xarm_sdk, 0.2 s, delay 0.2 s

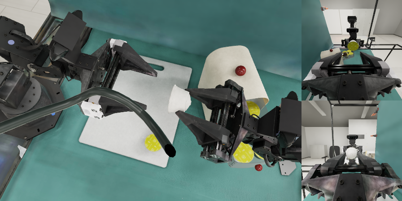R -5 14 339, 0 91 41, 100 -1 2, 41. L 3 92 338, 2 -100 -5, -100 -2 0, 66. Camera -212 18 737, 43 13 -89, 29 -96 0
right.set_servo_cartesian([-5.5, 13.6, 338.9, 2.9, -65.9, -93.1])
right.set_gripper_position(524)
left.set_servo_cartesian([3.1, 92.1, 337.5, 179.9, -86.9, -88.9])
left.set_gripper_position(850)

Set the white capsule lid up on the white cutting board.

right.set_servo_cartesian([-3.8, 25.0, 353.7, 0.2, -60.2, -89.5])
right.set_gripper_position(393)
left.set_servo_cartesian([0.6, 88.1, 349.8, 180.3, -88.5, -89.5])
